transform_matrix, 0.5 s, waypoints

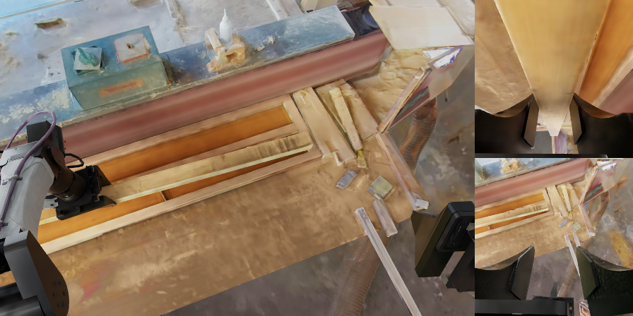R 190 -249 469, 92 3 -38, 3 -100 -2, 61. L 376 294 89, 10 -8 -99, 95 30 7, 40. Camera 51 -14 882, 47 1 -88, 0 -100 -1
right matrix: 0.381 0.026 0.924 0.190 -0.007 -0.999 0.032 -0.249 0.925 -0.019 -0.381 0.469; gripper: 0.061
left matrix: -0.292 0.951 0.097 0.376 0.951 0.300 -0.076 0.294 -0.101 0.070 -0.992 0.089; gripper: 0.040

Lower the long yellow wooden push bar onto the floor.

right matrix: 0.381 0.027 0.924 0.190 -0.007 -0.999 0.032 -0.249 0.925 -0.019 -0.380 0.469; gripper: 0.060
left matrix: -0.280 0.945 0.167 0.381 0.953 0.295 -0.070 0.292 -0.116 0.139 -0.983 0.110; gripper: 0.000
